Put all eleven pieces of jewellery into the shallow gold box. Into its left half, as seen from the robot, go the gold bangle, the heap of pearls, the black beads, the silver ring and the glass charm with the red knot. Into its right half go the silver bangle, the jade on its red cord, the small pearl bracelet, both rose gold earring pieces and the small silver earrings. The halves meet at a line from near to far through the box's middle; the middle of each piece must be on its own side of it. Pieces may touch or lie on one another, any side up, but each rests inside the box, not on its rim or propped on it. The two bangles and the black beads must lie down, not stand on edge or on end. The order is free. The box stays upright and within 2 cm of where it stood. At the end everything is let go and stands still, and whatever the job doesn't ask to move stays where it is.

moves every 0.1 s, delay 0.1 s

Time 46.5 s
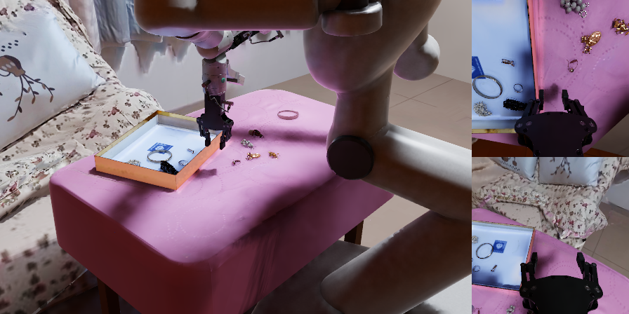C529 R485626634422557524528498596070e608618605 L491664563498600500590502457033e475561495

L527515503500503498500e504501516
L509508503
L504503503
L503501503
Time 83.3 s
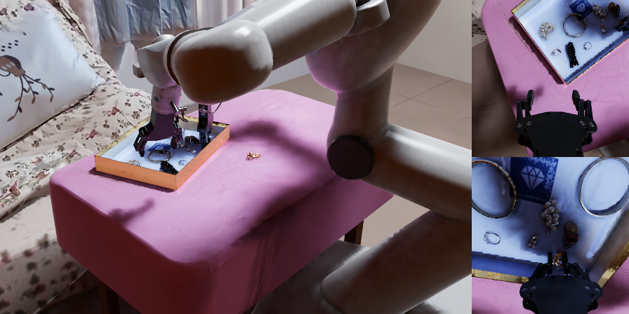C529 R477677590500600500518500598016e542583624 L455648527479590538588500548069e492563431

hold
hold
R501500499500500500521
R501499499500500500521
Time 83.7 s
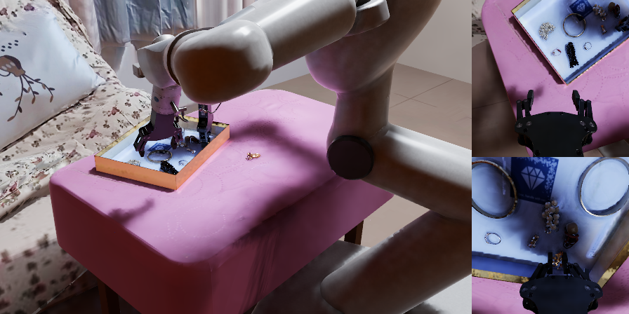C529 R477677590500600500517500598021e543582626 L455648527479590538588500548069e492563431

R500480500501500504515
R500463501501501508500
R512455496501496508500
R527457491501491506500
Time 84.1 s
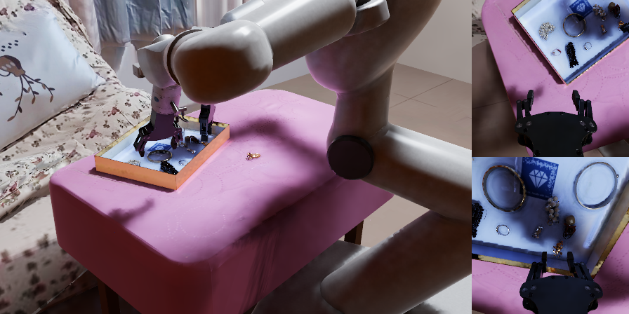C529 R480666589492600502516500599036e547580631 L455648527479590538588500548069e492563431

R545476482500485502500
R557494479499481499500
R560510478500480495500
R557518479501481494500
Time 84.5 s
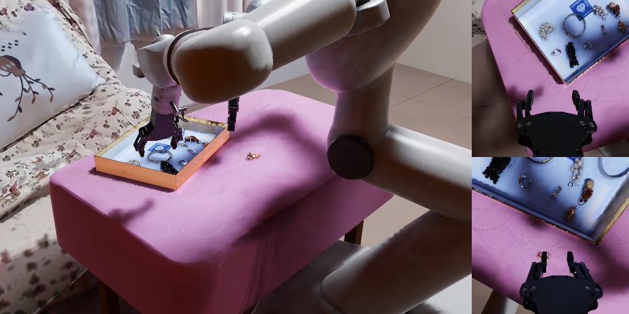C529 R500661580493600499490500600036e554578639 L455648527479590538588500548069e492563431

R537523486501487494500
R521525493500492494500e492499496
R507515498500497497500e492495497
R500503502
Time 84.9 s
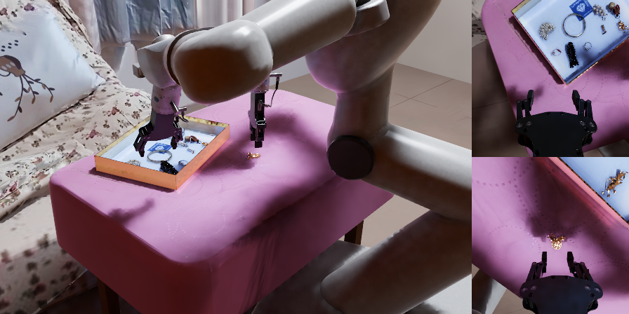C529 R511669576500600499477501597036e555579639 L455648527479590538588500548069e492563431

R499500501
R499500501
hold
R500510501
R499519501
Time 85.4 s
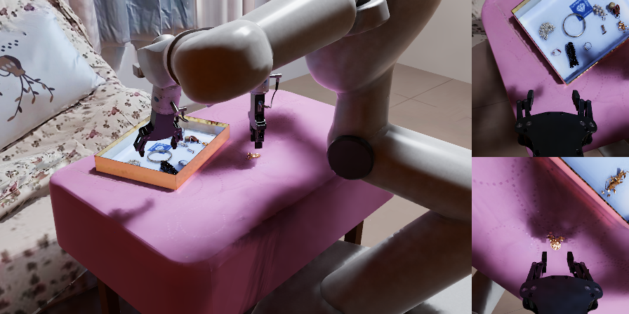C529 R510670577498600499477500597036e554579638 L455648527479590538588500548069e492563431

R503523499501499498500
R503521499
R502514499
R502508500
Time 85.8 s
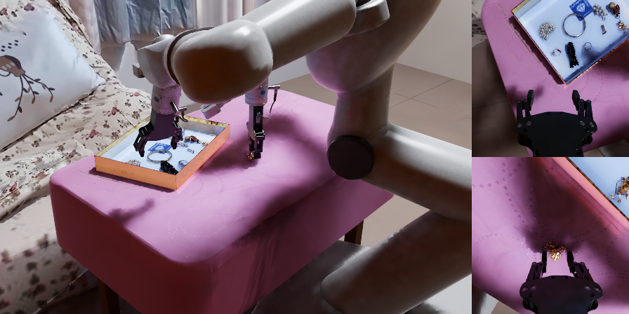C529 R510677576500600500476500597036e553582636 L455648527479590538588500548069e492563431

R501504500500500500494e497496500
R502503500500500500494e496495500
R500501501500500500488
R500501500500500500488
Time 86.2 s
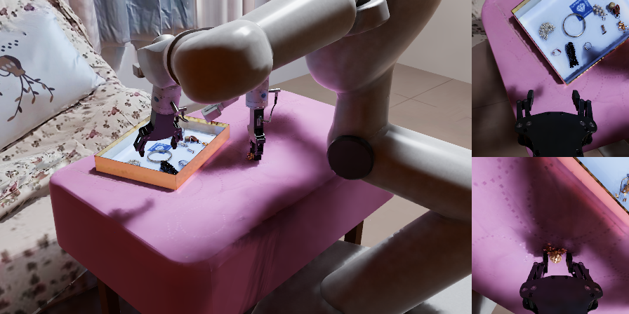C529 R511679576500600500477500597028e553582636 L455648527479590538588500548069e492563431

R500501500500500500488
R500501500500500500488
R500501500500500500490
R500501500500500500492
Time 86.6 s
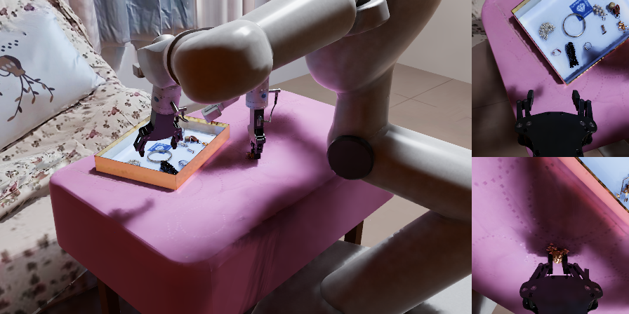C529 R511679576500600500477500597015e553582636 L455648527479590538588500548069e492563431

R500501500500500500495
R500501500500500500495
R500486501500497500504
R500472501500494500500
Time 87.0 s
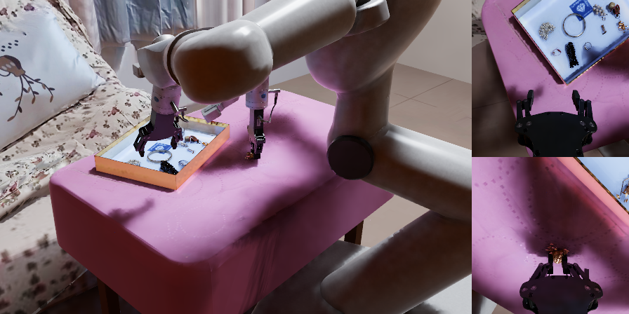C529 R511677576501600499475501597015e552580636 L455648527479590538588500548069e492563431

R480464515500485502500
R463463528500477503500
R450475540501473502500
R448488543501470500500e470450492
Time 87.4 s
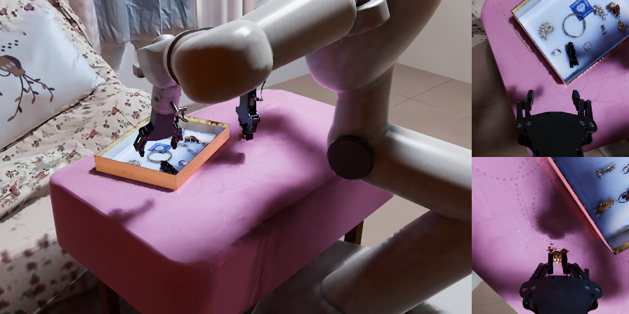C529 R500665583498600498448501586015e550571638 L455648527479590538588500548069e492563431

R445499549503464498500e456433478
R436502560504456499500e451434467
R440514564505451498500e454453462
R449524566507448497500e460477460
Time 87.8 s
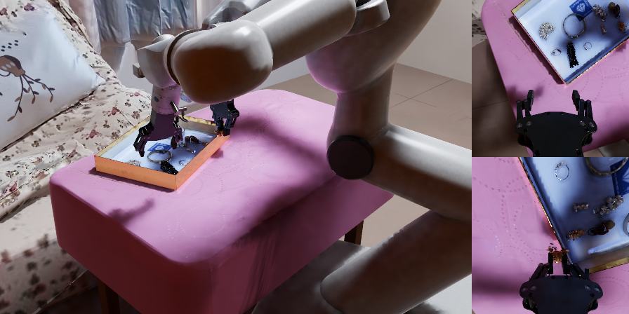C529 R485668588496600492426503567016e542561635 L455648527479590538588500548069e492563431

R466528560510457497500e472496467
R500500500500500500500
R500500500500500500500
R496503503499495500500
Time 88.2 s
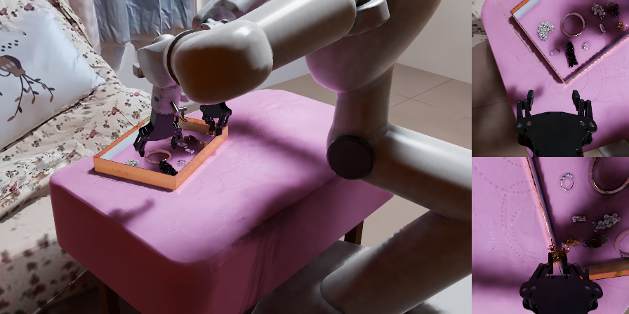C529 R483669588499599488419506559015e538558632 L455648527479590538588500548069e492563431

R498499501
R498499501
hold
hold
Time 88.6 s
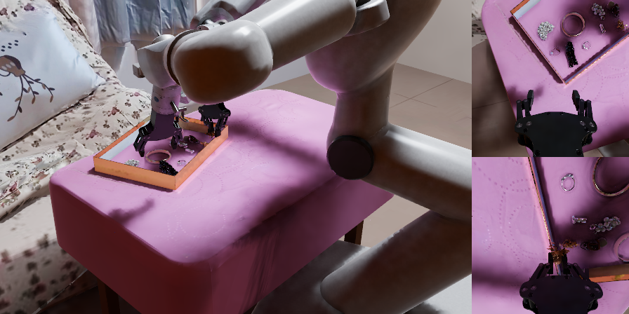C529 R483669588499599488419506558015e538558631 L455648527479590538588500548069e492563431

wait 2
R499498500
R499498500
R500497500
R501497500
R500494500
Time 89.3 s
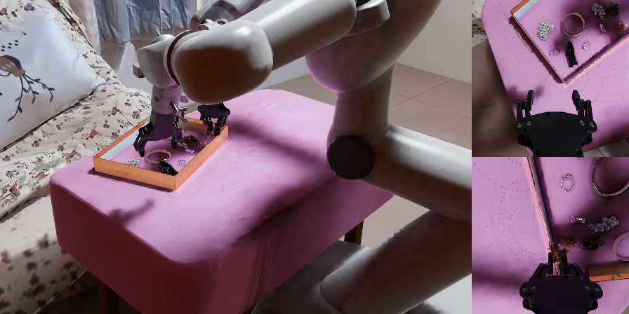C529 R483668588499599488419506558015e538557631 L455648527479590538588500548069e492563431

R500493500
R498489501502500500500
R497485502504500500500
R492487506505500500500
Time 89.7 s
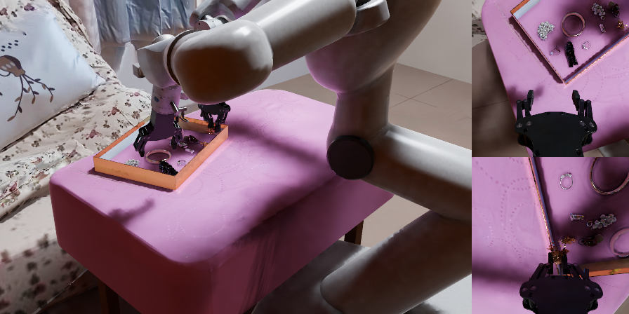C529 R483664589499600491419505558015e537555631 L455648527479590538588500548069e492563431

R490492511506500500500
R489497517506500500500
R489500518505500500500
R493501511503500500500
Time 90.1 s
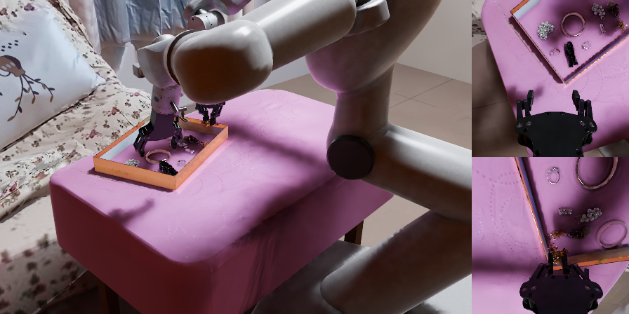C529 R478662595500600499419500558015e535552629 L455648527479590538588500548069e492563431

R498500503
hold
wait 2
R498502507500498500500
R496504514500496500500
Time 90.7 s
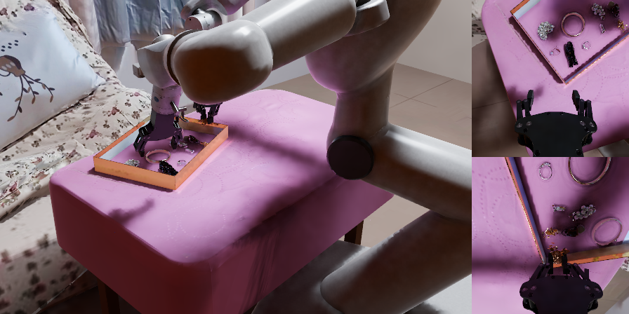C529 R478663596500600499418500557015e534552628 L455648527479590538588500548069e492563431

R495508518501495500500
R495511517501494500500
R497517511500495500500
R499522506500496500500
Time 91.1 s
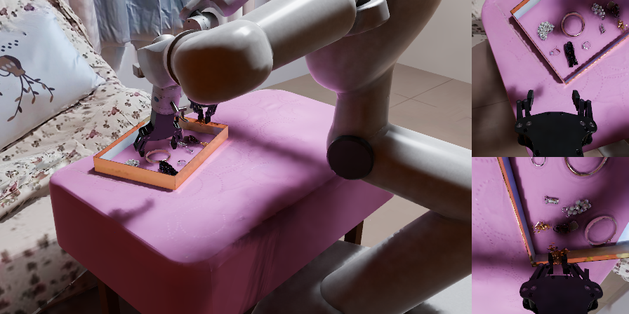C529 R475666602499600500414499551015e534553627 L455648527479590538588500548069e492563431

R502524502
R502524500500499499500e501523497
R502521499e502522498
R503518496
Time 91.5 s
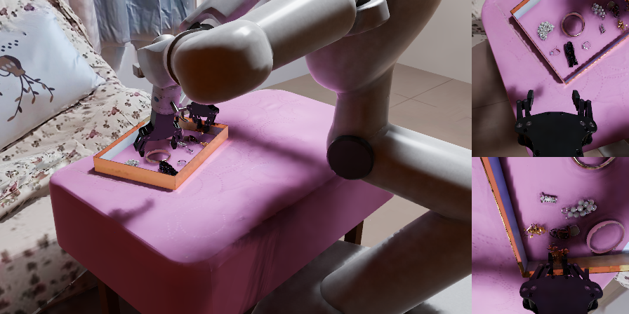C529 R475675604499600501412499547015e533559625 L455648527479590538588500548069e492563431

R502510498
R501504498
hold
hold
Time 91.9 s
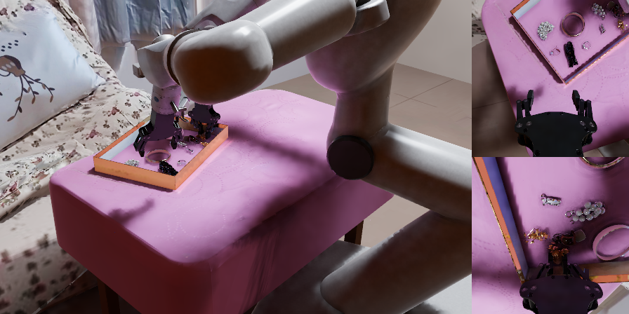C529 R475678604500600500412500548015e533562624 L455648527479590538588500548069e492563431

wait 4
R500499500500500500514
R500498500500500500513
R500488500500500500509
R499478500
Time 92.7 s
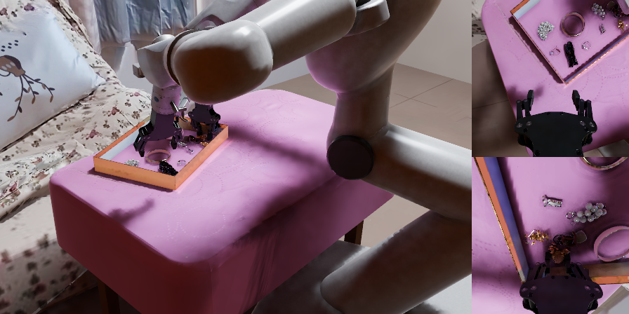C529 R476678603500600500412500548026e534561625 L455648527479590538588500548069e492563431

R498464502
R500456502500502500500
R503453503497506503500e520476526
R508455503494508506500e531481534
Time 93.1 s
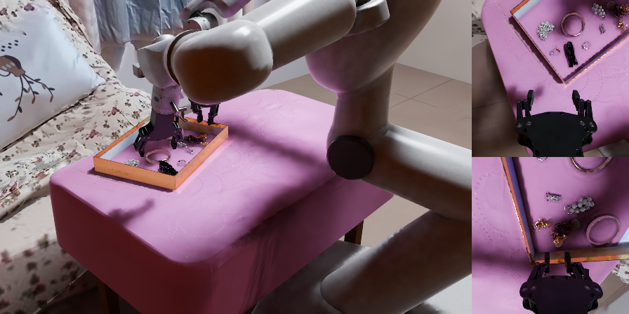C529 R477661603499600499414500551027e538553631 L455648527479590538588500548069e492563431

R513463505492508507500
R515468504491508507500
R510482504494505503500
R503494503
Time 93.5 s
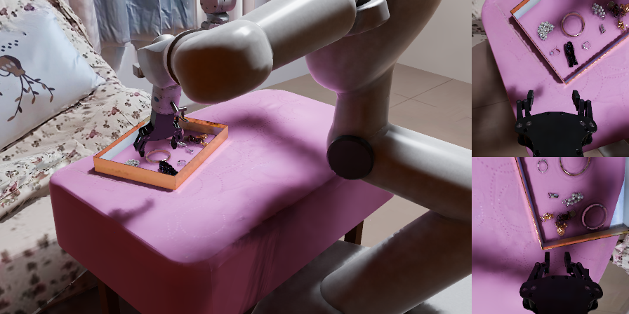C529 R481650604491599489419499559027e549548642 L455648527479590538588500548069e492563431

hold
hold
hold
L496504505499494498494
L492509509497489495494
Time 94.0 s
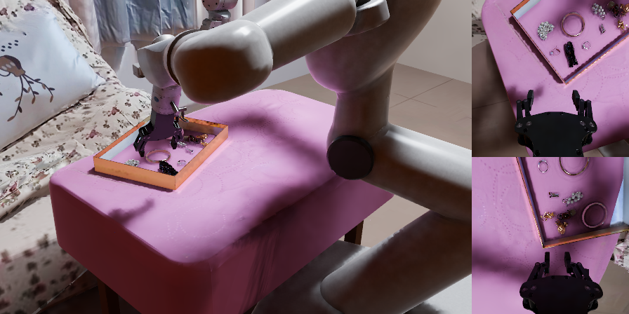C529 R482649604491599488419499559027e550548643 L454648527479591536586500552067e491564434

L489514517496486494488
L484517521495483494488
L483520525495481493488
L481520527495479494488
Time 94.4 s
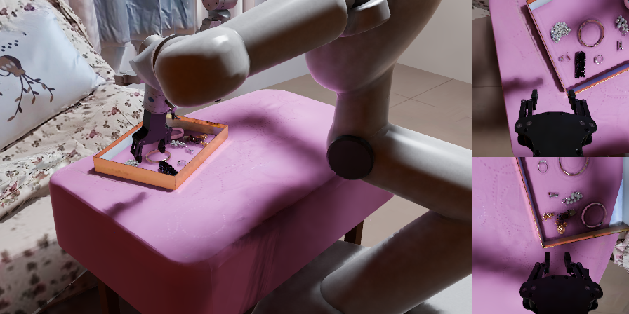C529 R482649604491599488419499559027e550548643 L448655534480595524569497572052e484569446

L484518524495480495488
L487515521495481496488
L490511516496483497488
L493508513497486498491e499515526
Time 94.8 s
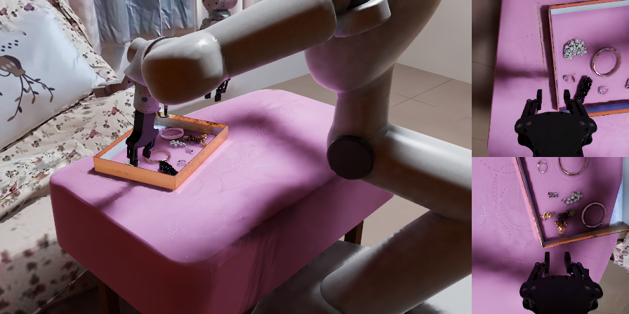C529 R482649604491599488419499559027e551548643 L442661541481598511546499589035e479575461

L496504507498492499500e501511514
L502503505
hold
hold
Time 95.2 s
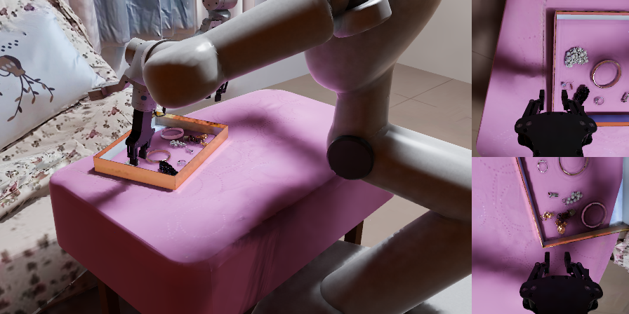C529 R482649604491599488419499559027e551548643 L441662542482598507540501592031e479577466

hold
hold
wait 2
L499509502
L498518503
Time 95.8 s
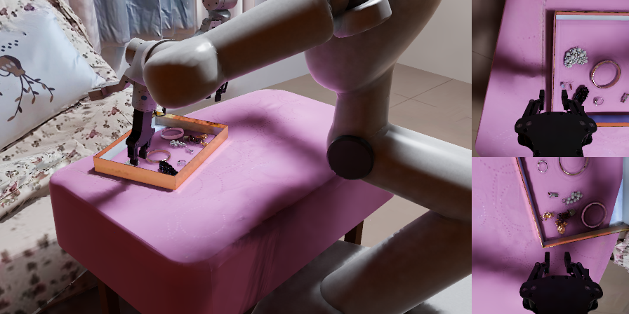C529 R482649604491599488419499559027e551548643 L440663543481598508539500592031e479578467

L498522502
L498523501
L499517500
L500512500
